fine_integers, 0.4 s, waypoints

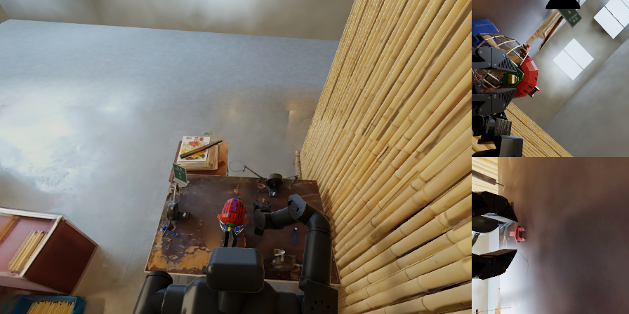R 612 -160 33, 71 -14 -69, 19 98 -1, 52. L 352 26 164, 99 -6 13, -13 -71 69, 31. Camera -99 -3 1261, 66 1 -75, 5 -100 2
61214,-16042,3273,2253,23235,-1043,5165,35197,2619,16357,16393,6130,18242,3075

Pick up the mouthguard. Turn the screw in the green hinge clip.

62569,-16534,1764,2375,23250,-1034,5180,36043,2669,16438,16532,6032,18330,3040
